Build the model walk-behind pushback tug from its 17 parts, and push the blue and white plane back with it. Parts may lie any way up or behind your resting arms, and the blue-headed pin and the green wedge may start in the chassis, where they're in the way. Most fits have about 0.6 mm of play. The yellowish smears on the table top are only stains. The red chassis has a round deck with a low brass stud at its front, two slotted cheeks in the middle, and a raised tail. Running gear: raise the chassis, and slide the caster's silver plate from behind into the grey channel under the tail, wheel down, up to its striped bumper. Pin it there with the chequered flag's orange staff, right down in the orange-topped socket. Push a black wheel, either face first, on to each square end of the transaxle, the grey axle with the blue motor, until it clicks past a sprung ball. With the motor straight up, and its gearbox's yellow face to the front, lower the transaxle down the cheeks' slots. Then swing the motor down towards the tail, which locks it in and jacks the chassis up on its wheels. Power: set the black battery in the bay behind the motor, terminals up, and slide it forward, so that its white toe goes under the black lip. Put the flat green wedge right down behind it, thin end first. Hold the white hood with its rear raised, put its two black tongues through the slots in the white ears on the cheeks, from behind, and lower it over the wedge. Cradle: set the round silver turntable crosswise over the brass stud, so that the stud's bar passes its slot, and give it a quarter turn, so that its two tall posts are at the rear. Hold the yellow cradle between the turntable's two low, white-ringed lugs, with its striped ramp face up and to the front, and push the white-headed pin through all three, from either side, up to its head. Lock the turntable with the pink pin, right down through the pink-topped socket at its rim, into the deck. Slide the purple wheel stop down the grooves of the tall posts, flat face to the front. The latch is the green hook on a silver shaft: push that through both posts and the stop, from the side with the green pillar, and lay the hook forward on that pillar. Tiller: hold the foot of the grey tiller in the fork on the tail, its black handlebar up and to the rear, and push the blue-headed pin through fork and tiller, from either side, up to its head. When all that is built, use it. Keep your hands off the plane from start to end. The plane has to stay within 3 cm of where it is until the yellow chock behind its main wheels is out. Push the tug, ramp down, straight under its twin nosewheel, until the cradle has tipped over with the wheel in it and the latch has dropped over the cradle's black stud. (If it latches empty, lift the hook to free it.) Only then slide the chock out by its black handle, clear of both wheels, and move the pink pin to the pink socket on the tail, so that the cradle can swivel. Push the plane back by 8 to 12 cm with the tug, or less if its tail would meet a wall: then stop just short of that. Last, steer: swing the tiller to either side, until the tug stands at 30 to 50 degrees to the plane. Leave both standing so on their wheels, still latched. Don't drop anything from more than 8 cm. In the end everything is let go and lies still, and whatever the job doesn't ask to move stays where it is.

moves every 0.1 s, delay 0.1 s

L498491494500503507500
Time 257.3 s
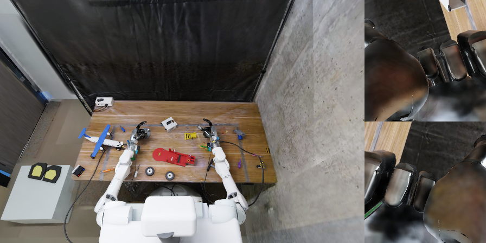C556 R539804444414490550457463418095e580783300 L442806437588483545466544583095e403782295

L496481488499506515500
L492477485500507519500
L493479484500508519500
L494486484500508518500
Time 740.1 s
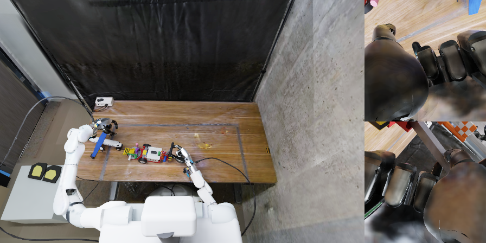C556 R484804389403509522477496403011e566791264 L393782413533594496484510598038e370748293

hold
hold
hold
hold
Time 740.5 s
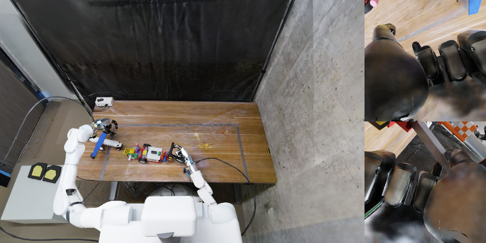C556 R484804389403509522477496403011e566791263 L393782413533594496484510598038e370748293

hold
R494500498500502500492
R488500497500504500492
R484500496500504500492
R484500497500503501492
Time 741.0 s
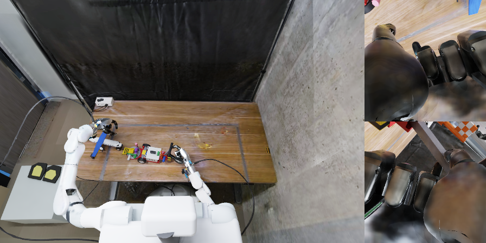C556 R482805388404509526474496404011e564791262 L393782413533594496484510598038e370748293

R484500499
R483500500499502500492
R483499502
R484499503
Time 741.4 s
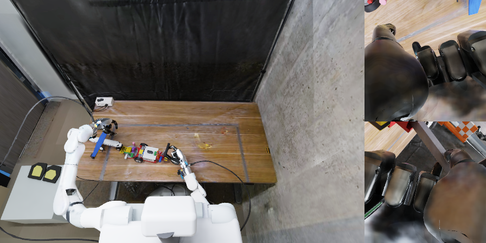C556 R476805388405509529471496404011e560792261 L393782413533594496484510598038e370748293

R484499504
R483499504
R483499504
R483499504
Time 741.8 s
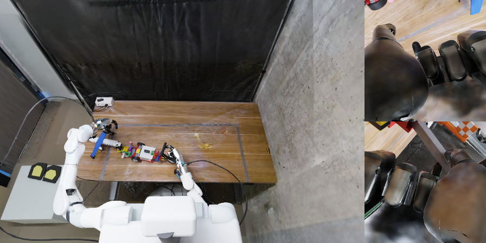C556 R470805389405510529470496405011e556792263 L393782413533594496484510598038e370748293

R483499504
R483499504
R484499504
R484499504
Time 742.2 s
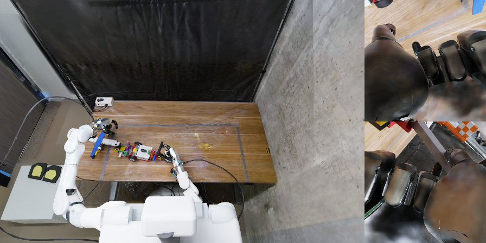C556 R464805390405510529470496405011e552793265 L393782413533594496484510598038e370748293

R483499504
R483499505
R484499504
R487499503
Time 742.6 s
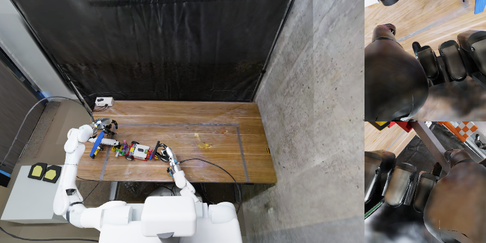C556 R459805392405510529470496405011e549793268 L393782413533594496484510598038e370748293

R489500503
R493500502
R494500502
R493500502
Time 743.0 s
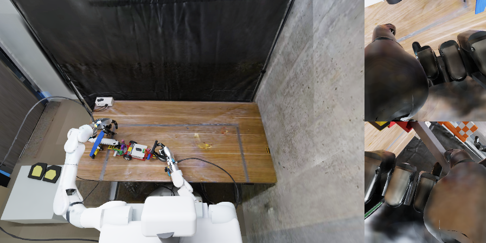C556 R455805393405509529471496405011e547793270 L393782413533594496484510598038e370748293

R491500502
R491499502
R495499501
R497500501
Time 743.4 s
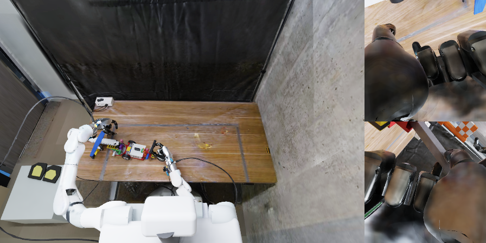C556 R453805393405509529471496405011e545793271 L393782413533594496484510598038e370748293

R499500500
hold
hold
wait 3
R500500500501500501492 L493488494501498496490
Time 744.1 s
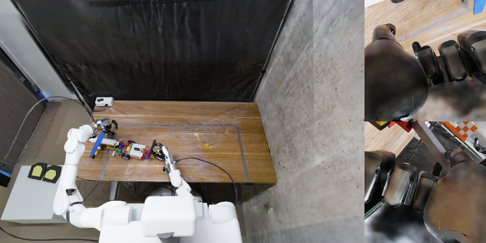C556 R452805393405509529471496405011e545793271 L393782413533594496484510598038e370748292

R502500500501500502492 L487476488503497494490
R502500500500500503492 L481469485503497494495
L487481489502498497500
R502501500501500502492 L485481491503497496500
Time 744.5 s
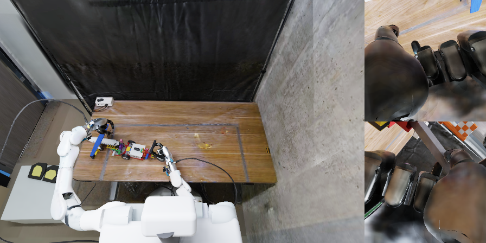C556 R453805393405507529471495404011e545793272 L389773409540592500482508598029e369748288

R502501500501500503492 L484477487504496493500
R503501501501500503492 L480472485505495491500
R503501501501500503492 L475475486507493490500
R503501500501500504492 L471478487508490489500
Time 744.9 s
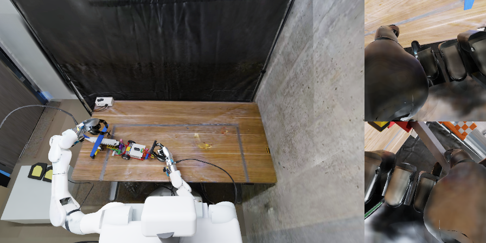C556 R453805393404503529471495404011e545794272 L383764405549587508477504597029e370750282

R503501501 L477485490506492492500
R503501501500500503492 L475491490506491493500
R503501501501501503492 L470493490507489491500
R503501500 L475496491505491493500
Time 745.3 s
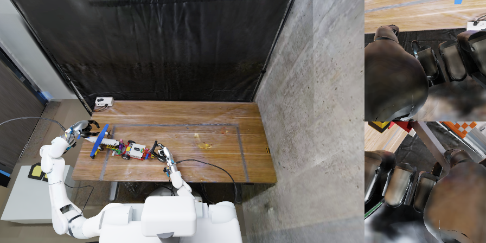C556 R454805392404499529471495404011e545794274 L373759401557579522466498594029e372756276

R502501501501500503492 L474501492504490494500
R503501500501500504492 L469503491505488494500
R502501501 L472506491504490494500
R502501501500500503492 L473508491504490495500
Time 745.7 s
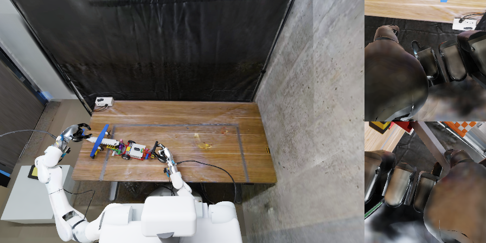C556 R455806392404495529472495404011e545794275 L362759397559572536452496588029e376763270

R503501501500500503492 L469511491504488495500
R502501501501500503492 L470513490503488495500
R502501500501501503492 L472516489503488495500
R502501501501501503492 L472518488503488496500
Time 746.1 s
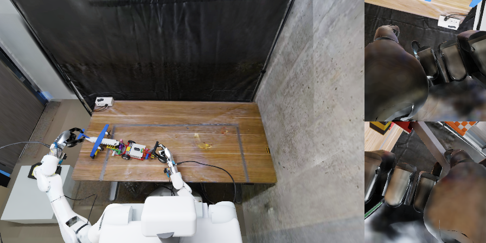C556 R456806392405492529472495404011e544794276 L351764394557566549439495579029e381768265

R502501501500500503492 L471522487502488496500e511509483
R502501501 L473523487501488496500e511508484
L475527486501488497500
L476528486501488497500
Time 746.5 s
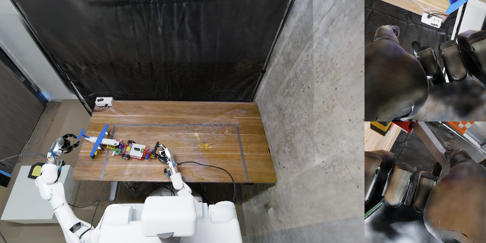C556 R456807392405489529472494404011e544794277 L340772389551562560426495567029e386772260

L486517491501493498500
L488517491500493498500
L485523489501491498500
L482531486501489497500
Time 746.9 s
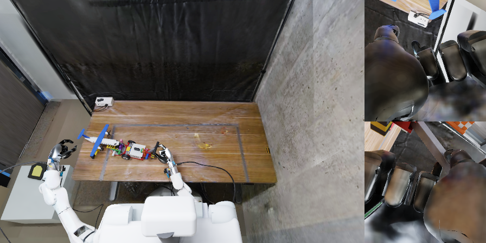C556 R456807392405489529472494404011e544794277 L333780385544560567418496558029e391776257

L490521491500493498500
L494522492499494498500
L493527491500492499500
L492536488500490498500
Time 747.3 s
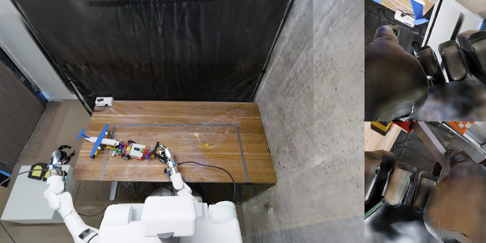C556 R456807392405489529472494404011e544794277 L328789380537558572412498548029e396779254

L497524493500494498500
L501525494499494499500
L501530493500492500500
L505539491499491498500
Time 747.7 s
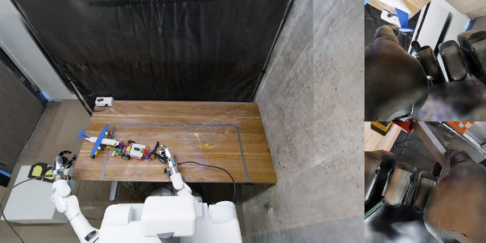C556 R456807392405489529472494404011e544794277 L326800377529558576407498537029e403782252

L505525495499495498500
L511522500500496499500
L514525503501495500500
L520532503500495498500e518506498
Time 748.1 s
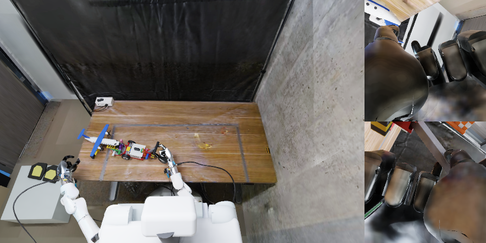C556 R456807392405489529472494404011e544794277 L328810375523558578404499529029e410785251

L524529507500496498500e517505499
L526526508500497499500
L526522509500498499500
L516512507
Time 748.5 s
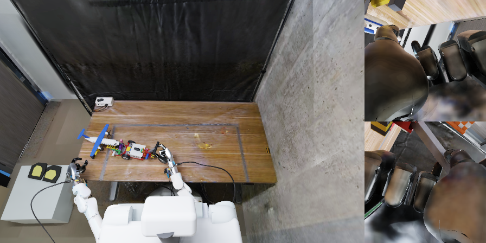C556 R456807392405489529472494404011e544794277 L336822377519558579403500523029e417787252

L513508506501499500500
L511508506
L513510506501499499500
L511508505
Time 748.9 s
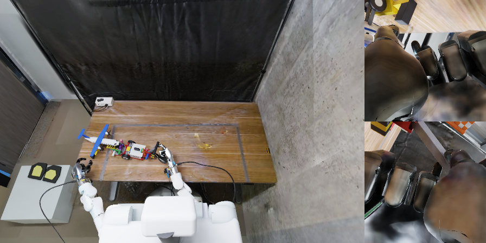C556 R456807392405489529472494404011e544794277 L340826379517558580402500521029e420789252

L509506504
L507506504500499500500
L507505504
L507505504
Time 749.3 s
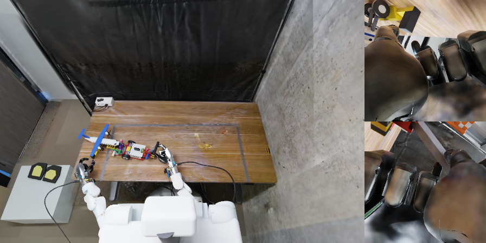C556 R456807392405489529472494404011e544794277 L343828380516557580402500520029e423789253

L507505503
L505503503
L503501503
L501500502
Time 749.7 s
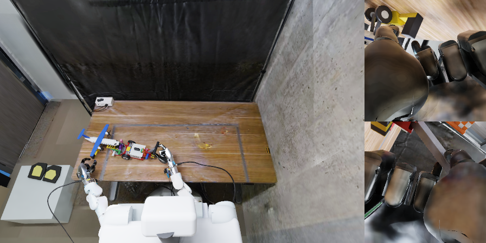C556 R456807392405489529472494404011e544794278 L345830380516557580402500520029e424790254

hold
hold
L501499502
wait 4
L491503506
L484505512
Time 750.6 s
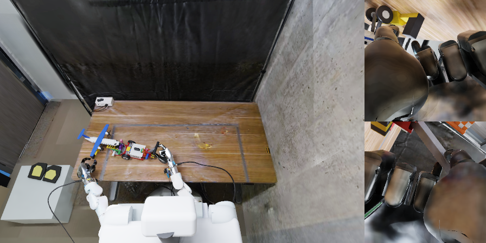C556 R456807392405489529472494404011e544794278 L345830381516557580402500520029e423790255

L481504513501499501500
L487501509
L494503508
L497504509
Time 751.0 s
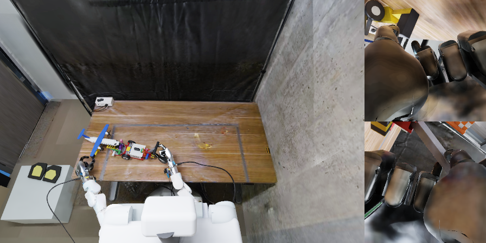C556 R456807392405489529472494404011e544794278 L340832385516557581402500519029e420790260

L498505509
L499503507
L500503506
L501503506
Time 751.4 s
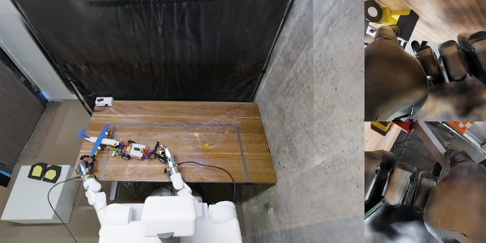C556 R456807392405489529472494404011e544794278 L339834388515557581402500519029e418790263

L502504507
L501504507
L501502505
L500501503
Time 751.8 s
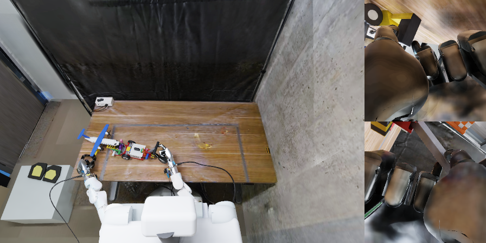C556 R456807392405489529472494404011e544794278 L340836390515557581402500519029e418791265

hold
hold
hold
hold
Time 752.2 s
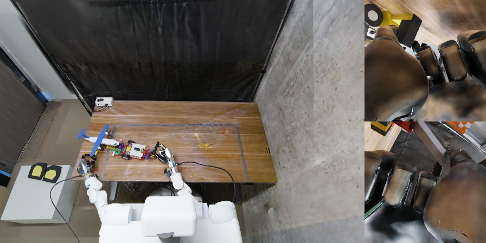C556 R456807392405489529472494404011e544794278 L340836391515557581402500519029e418791265

L500499500500501500472
L500499500500501500472
L500500499500500500487
L500500499500500500487
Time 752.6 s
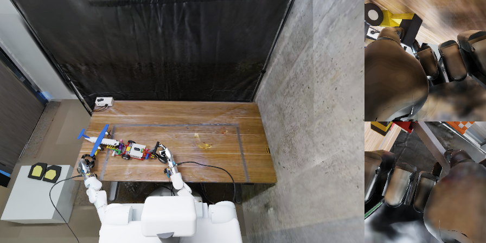C556 R456807392405489529472494404011e544794278 L340836391516557581402499519016e418790265

L500500499500500500487
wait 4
L499500493
L499499486
L495500474
L493500466
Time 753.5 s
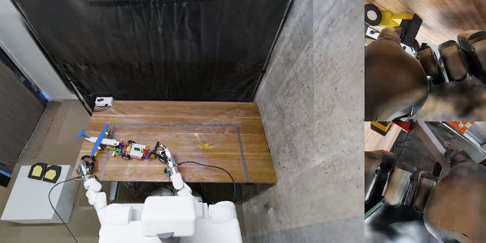C556 R456807392405489529472494404011e544794278 L340835387516557581402500520016e418790262

L494501475
L493501474
L492499469
L492500474
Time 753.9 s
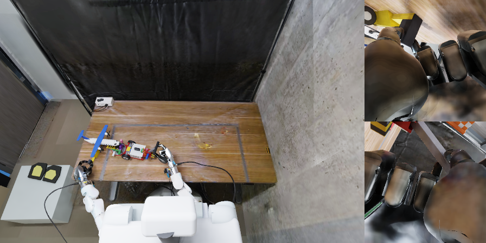C556 R456807392405489529472494404011e544794278 L338835377516557581402500520016e419789255

L492500474
L492500472
L492500475
L493500478
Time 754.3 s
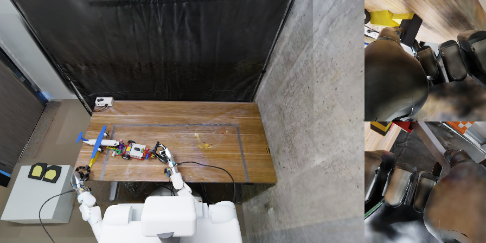C556 R456807392405489529472494404011e544794278 L336836367516557581402500520016e419787248

L494500480
L493500480
L495500487e496495490
L496500489e496496492
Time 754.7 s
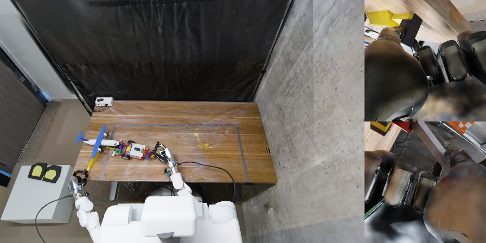C556 R456807392405489529472494404011e544794278 L334836360516557581402500520016e419785244

L497500490
L497500491
L496500491
L496500491
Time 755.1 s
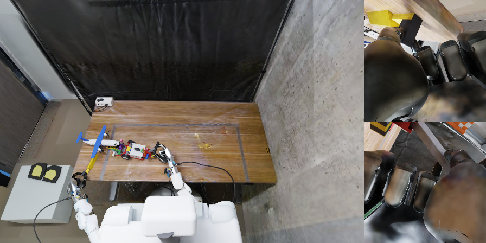C556 R456807392405489529472494404011e544794278 L334836356516557581402499520016e419784241

L496500491
L496500491
L496500494
L497500497
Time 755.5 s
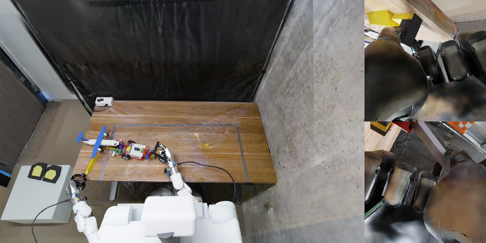C556 R456807392405489529472494404011e544794278 L333836353516557581402499520016e419784240

L498500499
L498500499
L498500499
L498500499
L498500499
L498500499
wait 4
L499500500500500500526
L500500500500500500527
L500500500500500500519
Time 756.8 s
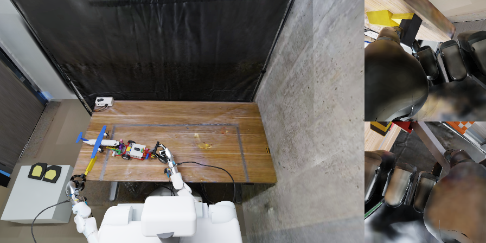C556 R456807392405489529472494404011e544794278 L332835353516557581402499519026e419783240

L502501502
L502501502
L502500501
L502500501
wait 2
L500497499
L500494498
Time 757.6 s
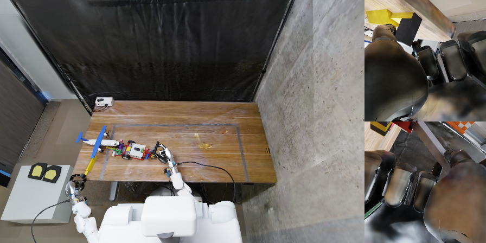C556 R456807392405489529472494404011e544794278 L332835353516557581402499520037e419783239

L499488495
L498484493
L498471495500501501500
L499461499500503501500
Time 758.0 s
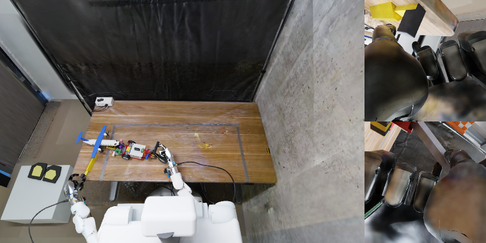C556 R456807392405489529472494404011e544794278 L333830352517557581402500520037e419782237

L503453514500508503500
L507453527499511504500
L510451535499513504500
L511451536499513503500
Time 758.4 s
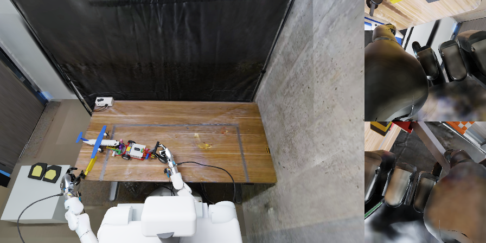C556 R456807392405489529472494404011e544794278 L335814359525558577405498532037e414780235

L515453537499514504500
L520456537499514504500
L523465532498512503500
L523473527498511503500e476490510
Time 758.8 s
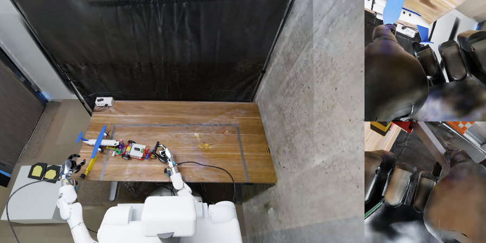C556 R456807392405489529472494404011e544794278 L342798372537562570413496549037e403777239

L524479525497510502500e477490511
L516488516498506501500
L518488515498507502500
L523488518496509502500
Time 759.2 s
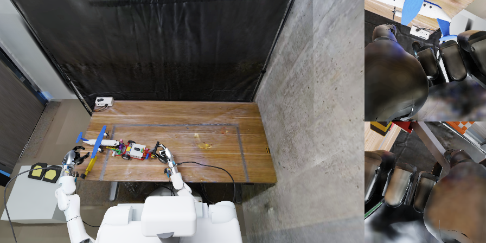C556 R456807392405489529472494404011e544794278 L350791381543565563419496559037e396774243

L528482523496510503500
L519487516498507502500
L520489514498507502500
L525491516495508502500
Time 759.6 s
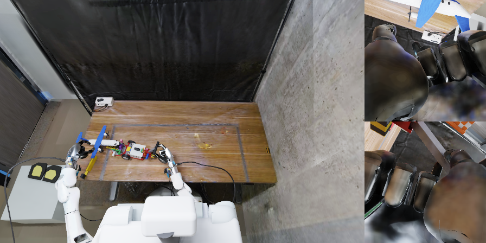C556 R456807392405489529472494404011e544794278 L358787387548569554426498568037e390771247

L532487520495510503500
L522489514497507502500
L522492512496507503500
L528494514494509504500
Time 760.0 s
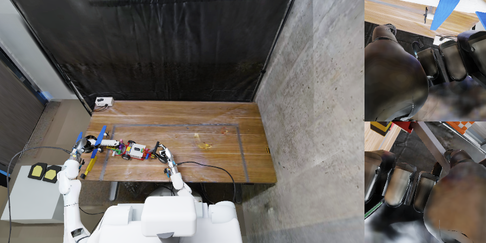C556 R456807392405489529472494404011e544794278 L368784393551574544434501575037e384768253

L535490517493511505500
L535492517492510505500
L536494516491510506500
L531496513492509505500
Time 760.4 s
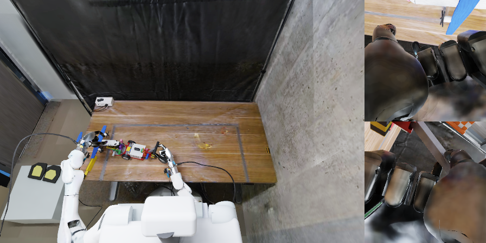C556 R456807392405489529472494404011e544794278 L380783399551581528444507583037e377762262

L531499513491509507500
L532503513488509509500
L523501509492506507500
L519504510492504508500
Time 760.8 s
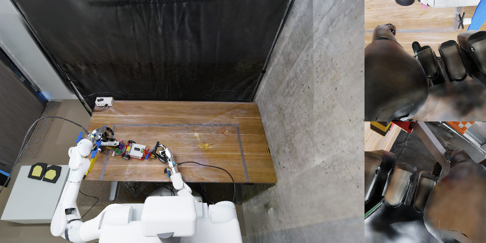C556 R456807392405489529472494404011e544794278 L392783403546588510453514587037e371753274

L521512510488504511500
L521515512486505514500
L515516513487503515500
L507518514489501517500
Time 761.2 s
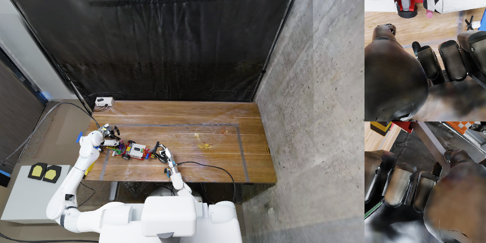C556 R456807392405489529472494404011e544794278 L399789407533594492454523586037e368743289

L506519515490500517500e515505548
L505521516492499516500e518510545
L504523517493499516500
L498524517495500517500
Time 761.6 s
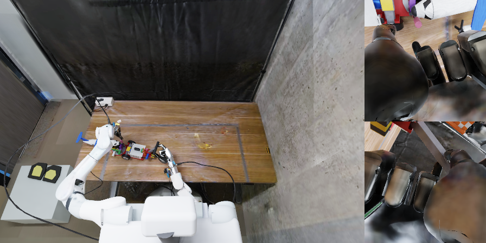C556 R456807392405489529472494404011e544794278 L398798411509597479447522582037e372743306

L497525517496500518500
L499516510497500511500
L502515509498502509500e508496517
L496513513501503511500e508495515
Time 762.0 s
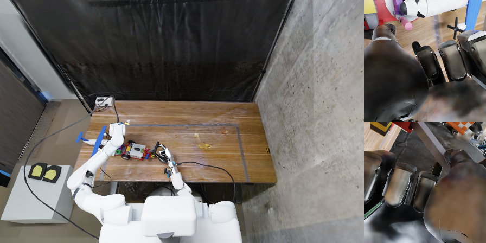C556 R456807392405489529472494404011e544794278 L396807417489596474443515581037e379746317

L497514512500503512500
L499509507500502507500
L500508506500501505500
L498507507501501506500
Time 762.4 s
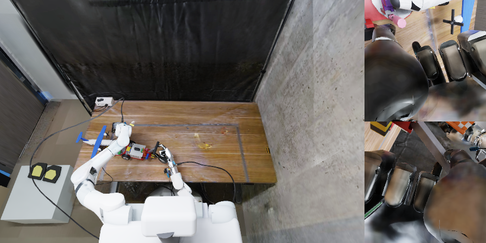C556 R456807392405489529472494404011e544794278 L394811420476594475444508582037e382746321

L500508506500502505500e505496509
L500507505500502505500e504494509
L497503506500501506500
L499504506500501505500
